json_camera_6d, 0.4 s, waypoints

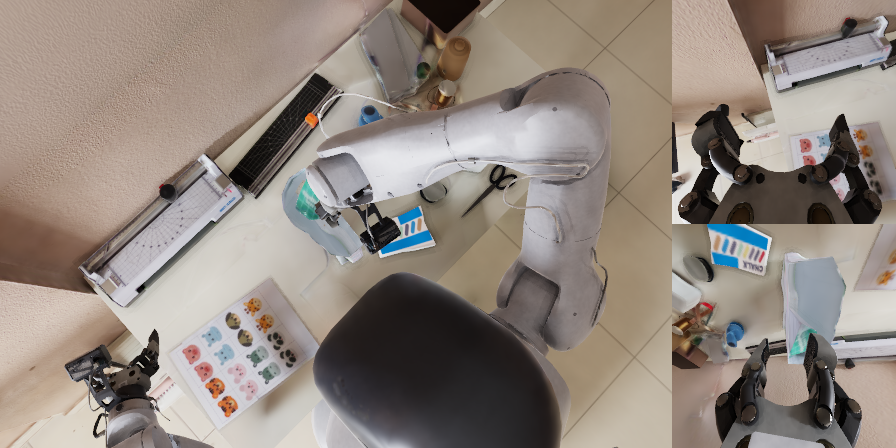R 9 -32 1028, 0 20 98, -81 58 -12, 49. L -420 244 1022, -39 -59 71, 88 -47 9, 121. Camera 1236, 0 -21 -98
{"right": {"position": [0.009, -0.032, 1.028], "rotation": [0.591, 0.790, -0.163, -0.807, 0.578, -0.122], "gripper": 0.049}, "left": {"position": [-0.420, 0.244, 1.022], "rotation": [-0.285, -0.659, -0.696, 0.877, -0.473, 0.089], "gripper": 0.121}}

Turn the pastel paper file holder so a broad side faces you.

{"right": {"position": [0.007, -0.019, 1.080], "rotation": [0.591, 0.790, -0.162, -0.807, 0.578, -0.122], "gripper": 0.049}, "left": {"position": [-0.420, 0.244, 1.022], "rotation": [-0.285, -0.659, -0.696, 0.877, -0.473, 0.089], "gripper": 0.121}}
